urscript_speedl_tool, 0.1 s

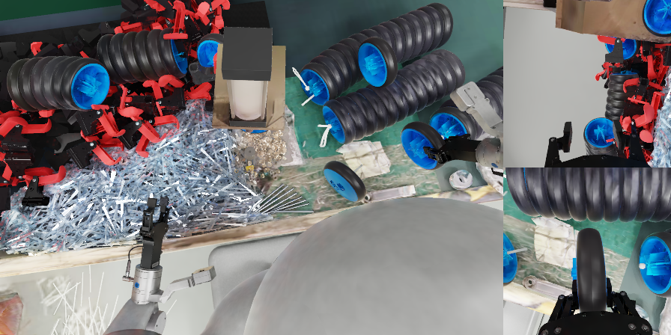R 431 761 261, -23 89 39, 85 -1 52, 31. L -205 748 121, 13 -24 96, 17 96 21, 53. Camera 944, 0 96 27, 100 0 0

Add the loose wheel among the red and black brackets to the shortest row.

speedl(in_tool([-0.017, 0.019, 0.030, -0.08, -0.04, -0.06]), a=5) # right
rq_move(195) # right
speedl(in_tool([-0.009, -0.004, 0.000, 0.01, -0.01, 0.02]), a=5) # left
rq_move(62) # left
